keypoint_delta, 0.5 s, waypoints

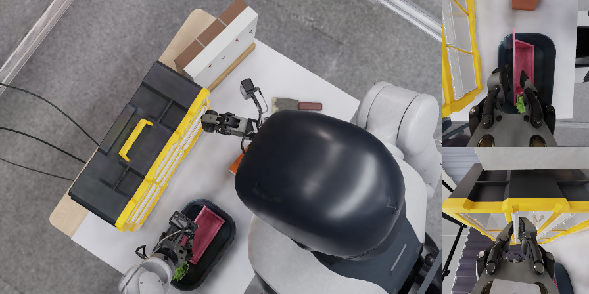R -44 1409 300, -97 0 24, 0 100 0, 9. L -92 1489 0, 34 79 51, 83 0 -56, 19. Camera 1601, 0 99 16, 100 0 0

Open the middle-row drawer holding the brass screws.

R561500462500509501500491501 L520445469390516532386477524
